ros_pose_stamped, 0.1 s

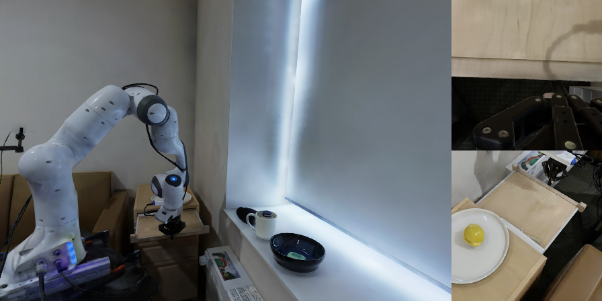R 450 -7 -3, 20 28 -94, 82 -57 1, 0. Camera -225 -830 568, 79 59 -13, 60 -80 2
pose: {position: {x: 0.4504, y: -0.0074, z: -0.0025}, orientation: {x: -0.871, y: -0.458, z: -0.159, w: 0.079}}
gripper: {position: 0.0004}

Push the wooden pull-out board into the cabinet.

pose: {position: {x: 0.4756, y: 0.0334, z: -0.0054}, orientation: {x: -0.874, y: -0.455, z: -0.153, w: 0.081}}
gripper: {position: 0.0000}
